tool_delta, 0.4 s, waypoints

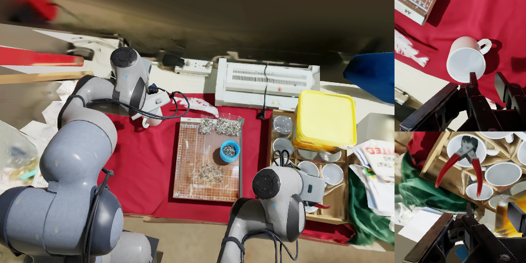R 357 967 200, 58 80 17, -44 14 89, 49. L -200 1010 504, -3 100 9, -87 2 -50, 29. Camera 1212, 0 93 37, 100 0 0

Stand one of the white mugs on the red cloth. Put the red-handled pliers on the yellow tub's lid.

R500507527506501511499 L477484526497506486492
